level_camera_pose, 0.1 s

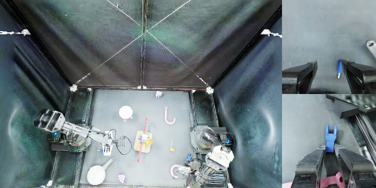R 361 1227 68, 22 62 75, 96 2 -29, 14. L -207 1157 166, -2 100 2, 2 2 -100, 41. Camera 1240, 1 90 44, 100 -1 0
R590807267522562575596502471014 L448789291498600502502502400041

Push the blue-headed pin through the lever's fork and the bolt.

R591808269524560577595501470000 L445788288488599502498502400042
